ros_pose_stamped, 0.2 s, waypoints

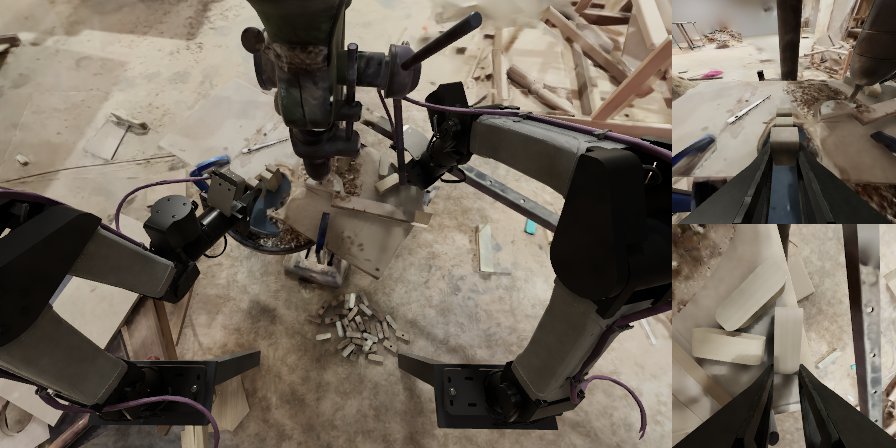R 434 -197 19, 19 15 -97, 67 -74 2, 24. L 374 163 58, 81 -48 -33, -51 -86 -1, 22. Camera 96 -15 612, 35 0 -94, 1 -100 1
right_pose: {position: {x: 0.4340, y: -0.1969, z: 0.0192}, orientation: {x: -0.925, y: -0.360, z: -0.116, w: 0.037}}
right_gripper: {position: 0.0240}
left_pose: {position: {x: 0.3737, y: 0.1625, z: 0.0577}, orientation: {x: 0.786, y: -0.218, z: 0.559, w: 0.147}}
left_gripper: {position: 0.0224}

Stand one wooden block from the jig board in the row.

right_pose: {position: {x: 0.4341, y: -0.1969, z: 0.0198}, orientation: {x: -0.925, y: -0.359, z: -0.116, w: 0.038}}
right_gripper: {position: 0.0230}
left_pose: {position: {x: 0.3795, y: 0.1590, z: 0.0484}, orientation: {x: 0.785, y: -0.216, z: 0.562, w: 0.143}}
left_gripper: {position: 0.0113}
